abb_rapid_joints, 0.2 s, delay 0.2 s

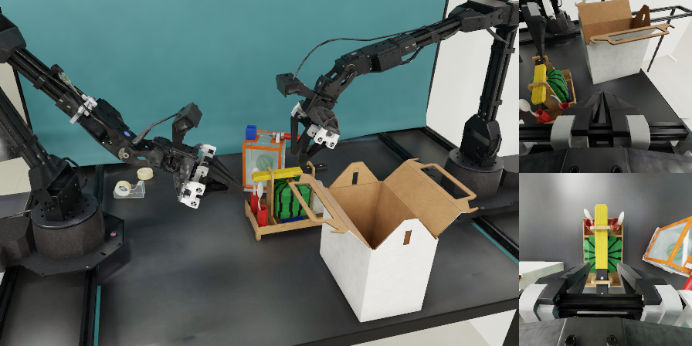R joints -4 2 17 2 43 -5, 21 -19 175, 0 46 -89, 100 1 1, 40. L joints -18 -23 67 -3 -23 4, -102 139 185, -27 -89 -36, -96 29 -1, 0. Camera -811 277 627, 84 -21 -49, -24 -97 0
T_ROB_R: MoveAbsJ [-3.7,2.1,17.3,1.9,43.2,-5.1], vmax, fine, tool0;
T_ROB_R: g_MoveTo 40.1;
T_ROB_L: MoveAbsJ [-18.3,-22.9,67.4,-3.4,-23.2,3.6], vmax, fine, tool0;
T_ROB_L: g_MoveTo 0.0;

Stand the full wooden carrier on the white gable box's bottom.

T_ROB_R: MoveAbsJ [-3.9,2.8,17.6,2.8,43.7,-6.0], vmax, fine, tool0;
T_ROB_R: g_MoveTo 41.4;
T_ROB_L: MoveAbsJ [-25.6,-7.7,66.8,-3.0,-44.9,1.6], vmax, fine, tool0;
